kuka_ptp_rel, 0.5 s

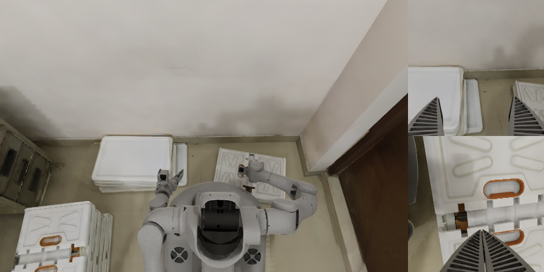R joints -17 -48 -75 -103 -9 -66 41, 418 -253 165, 16 -10 -98, 96 -21 18, 0. L joints 106 -1 -10 -167 -5 59 -7, 354 252 449, 79 -4 -61, -2 -100 3, 119. Camera -176 36 1725, 51 2 -86, 2 -100 -2

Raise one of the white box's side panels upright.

R: PTP_REL {A1 1.77, A2 1.64, A3 -2.99, A4 2.72, A5 -1.41, A6 1.03, A7 1.60}
